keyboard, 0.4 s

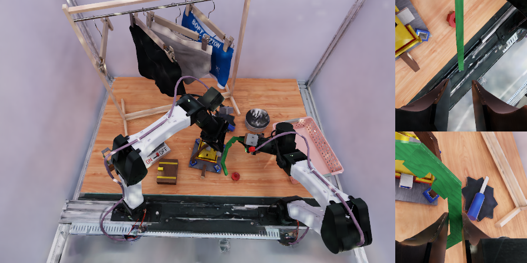R 179 800 438, -85 32 42, 20 -54 81, 14. L 79 749 376, 55 83 -8, 70 -51 -51, 26. Camera 956, -1 86 51, 100 1 0

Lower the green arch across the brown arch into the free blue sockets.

R> r1 x14 L> d14 f18 s2 i1
